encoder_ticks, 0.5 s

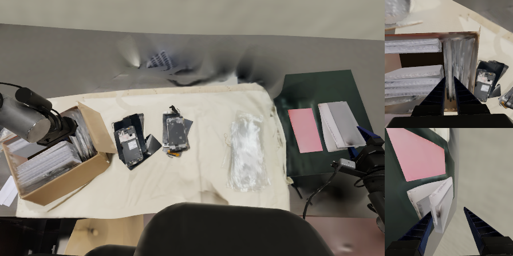R joints 10 -55 -2 -76 30 -21 -99, 419 -526 109, 90 13 -42, 42 4 91, 74. L joints -39 87 -52 -96 77 59 28, 361 449 96, 18 11 -98, 58 -81 1, 23. Camera 146 8 871, 33 2 -94, 6 -100 0
2158,1425,2029,1187,2393,1807,925,74,1608,3040,1455,953,2923,2722,2371,23

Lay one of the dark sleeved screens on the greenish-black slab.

2151,1347,2101,1161,2392,1860,998,94,1616,3016,1445,975,2904,2705,2370,21
